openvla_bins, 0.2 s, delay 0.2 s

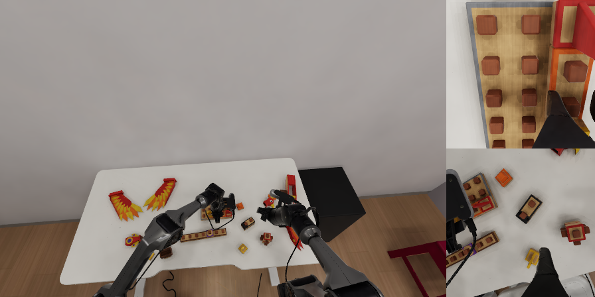R 185 277 844, -13 37 92, 92 38 -2, 47. L -29 325 1061, 1 65 76, 7 76 -64, 30. Camera 1073, -1 -63 -77

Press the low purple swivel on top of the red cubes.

111 137 123 121 118 142 120 125 114 118 135 128 125 75
